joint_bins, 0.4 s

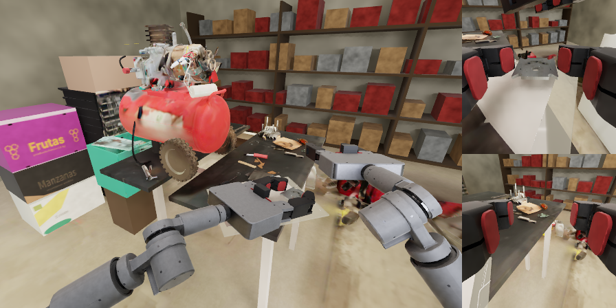R joints 145 -91 58 90 -16 -72 -144, 881 -357 137, 98 -6 -19, -6 -100 0, 106. L joints -125 -104 151 -85 2 37 -26, 720 -210 58, 59 -78 -19, -80 -59 -5, 57. Torso joints 355. Base. Camera 124 0 458, 91 0 -41, 0 -100 0

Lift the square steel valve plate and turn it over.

128 128 128 128 128 128 128 255 139 164 125 65 127 157 124 110 128 128 128 128
